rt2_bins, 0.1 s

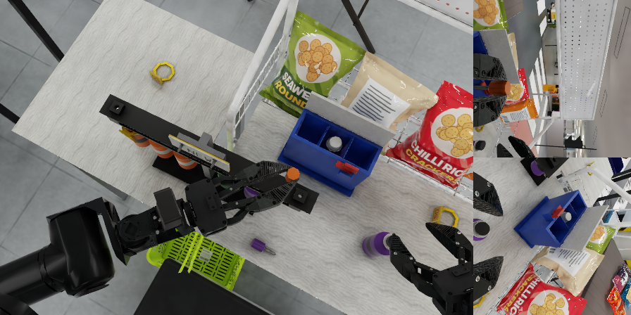R 416 -205 209, 51 49 -71, 70 -71 1, 61. L 387 25 285, 75 -66 -1, -66 -76 1, 20. Camera 208 27 975, 23 12 -96, 46 -89 0

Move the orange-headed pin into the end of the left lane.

0 128 128 128 128 128 128 86 130 148 138 128 127 137 233
